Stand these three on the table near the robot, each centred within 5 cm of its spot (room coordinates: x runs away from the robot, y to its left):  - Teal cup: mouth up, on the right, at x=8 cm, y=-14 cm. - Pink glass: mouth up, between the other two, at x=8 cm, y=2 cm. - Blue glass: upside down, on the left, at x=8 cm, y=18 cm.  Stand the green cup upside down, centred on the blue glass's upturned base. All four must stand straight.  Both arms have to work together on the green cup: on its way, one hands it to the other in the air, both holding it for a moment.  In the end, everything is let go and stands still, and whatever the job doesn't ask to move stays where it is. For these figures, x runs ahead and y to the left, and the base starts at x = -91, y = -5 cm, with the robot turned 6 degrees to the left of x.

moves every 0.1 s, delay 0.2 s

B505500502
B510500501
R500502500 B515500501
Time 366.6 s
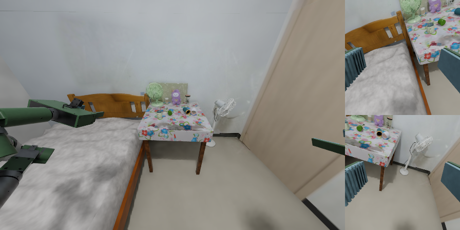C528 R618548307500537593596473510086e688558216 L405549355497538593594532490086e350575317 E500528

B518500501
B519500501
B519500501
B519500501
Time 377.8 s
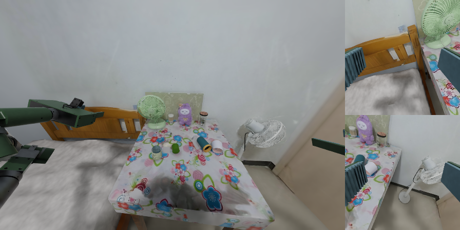C528 R621547307500537593596473511086e692556215 L407548354497538593594532490086e353574314 E500528

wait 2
R493505508500500500495
R486509516499500500495
R478516525497500500500
R472521533495500499500
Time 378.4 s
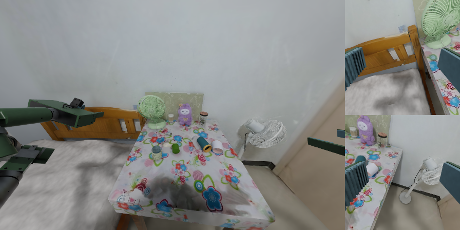C528 R618549310500538593596474511082e688544213 L407548354497538593594532490086e353574314 E500528

R468527537491499498500
R465529540489499499500
R464531541487499499500
R464532541485498498500
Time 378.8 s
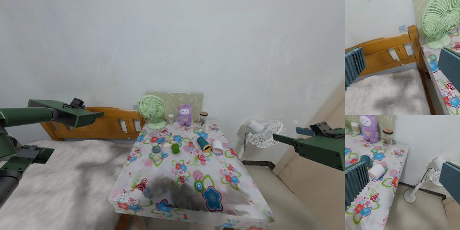C528 R604558326499546589596477513082e673505220 L407548354497538593594532490086e353574314 E500528

R464532540484498499500
R464533540484499500500
R464533540484499500500
R465533539484498500500
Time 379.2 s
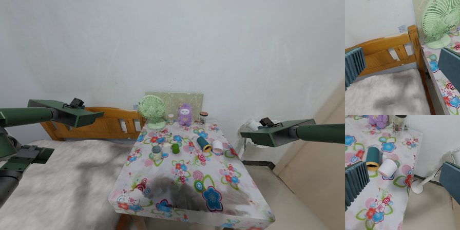C528 R588571344497564576596480520082e653482252 L407548354497538593594532490086e353574314 E500528

R466533538485499501500
R466534538486499501500
R466537537487499501500
R468539536488499501500
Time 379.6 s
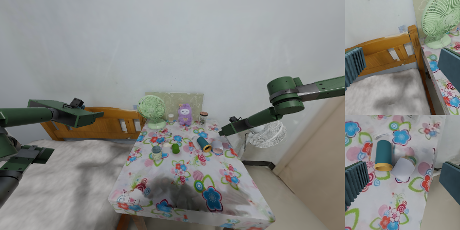C528 R573584361495580560595485527082e638483281 L407548354497538593594532490086e353574314 E500528

R471543534490499500500
R474545530493500500500
R483540520496500500500
R491534512
